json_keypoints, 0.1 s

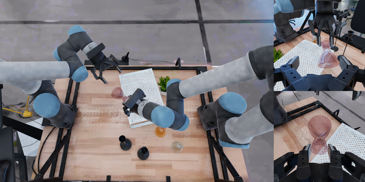R 22 44 252, 50 52 -69, 77 -63 8, 36. L 131 120 304, -64 -62 -45, -70 72 0, 85. Camera -283 -15 1031, 42 2 -91, 1 -100 -1
{"right": {"points": [-37.9, -18.4, 335.1, 0.0, 62.0, 249.7, 43.3, 26.9, 254.2]}, "left": {"points": [207.4, 194.4, 358.0, 94.2, 157.3, 303.5, 167.4, 82.1, 303.6]}}

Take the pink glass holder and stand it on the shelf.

{"right": {"points": [-41.5, -45.2, 335.0, 24.9, 34.3, 273.5, 39.1, 20.2, 273.9]}}
